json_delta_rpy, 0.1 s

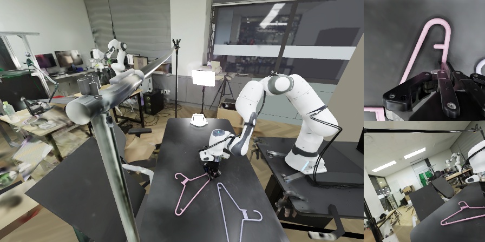R 578 96 15, 5 6 -100, -79 61 0, 6. Camera 722 781 817, 6 -87 -48, -100 -6 0

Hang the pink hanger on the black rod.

{"arm": {"grip": 0.00}}
